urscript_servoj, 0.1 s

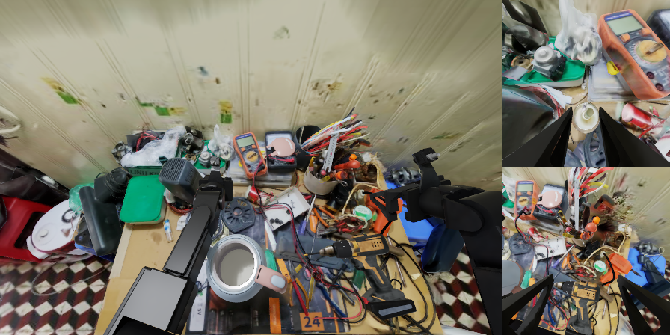R joints 18 26 -15 -118 -34 14 69, 411 -317 280, 55 16 -82, 26 -96 -1, 99. L joints -1 -1 -16 78 4 12 -32, 530 128 105, 71 -5 -70, -6 -100 0, 40. Torso joints 40. Base. Camera 219 27 730, 50 0 -86, -1 -100 0
servoj([0.3197, 0.4560, -0.2591, -2.0614, -0.5924, 0.2520, 1.1977]) # right
rq_move(2) # right
servoj([-0.0094, -0.0211, -0.2726, 1.3698, 0.0660, 0.2022, -0.5583]) # left
rq_move(153) # left
set_torso([0.040])
set_base([0.000, 0.000, 0.0000])

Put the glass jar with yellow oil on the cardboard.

servoj([-0.0137, -0.0262, -0.2734, 1.3748, 0.0685, 0.2003, -0.5578]) # left
rq_move(255) # left
